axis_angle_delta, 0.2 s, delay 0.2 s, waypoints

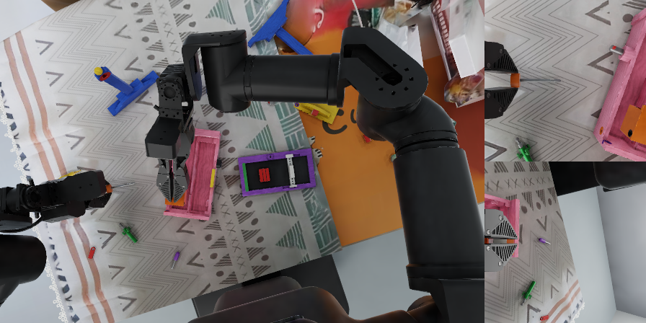R 245 104 114, -75 34 -57, 41 91 1, 6. L 302 276 51, -1 -12 -99, -100 9 0, 18. Camera 271 -55 808, -1 -1 -100, -31 -95 1

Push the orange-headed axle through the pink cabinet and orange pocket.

right position: -1.6 0.7 -1.1; rotation: 0.29 0.92 -0.26 4.0; gripper: 0.0
left position: 0.0 0.0 0.0; rotation: -0.26 0.00 -0.97 0.1; gripper: 0.0
